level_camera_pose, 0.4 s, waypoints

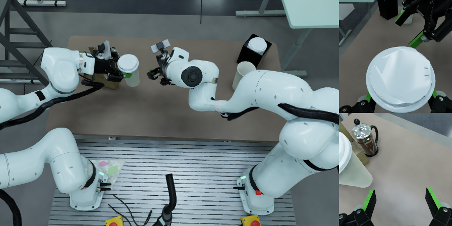R -42 943 679, -36 69 62, 85 -4 53, 89. L -178 934 664, 85 49 22, 25 0 -97, 79. Camera 1164, 0 90 43, 100 0 0
R490736420464569562585496553089 L456734416585549522525500403079

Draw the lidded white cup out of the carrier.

R509739418478568570594496534089 L473740423584549522526499403078
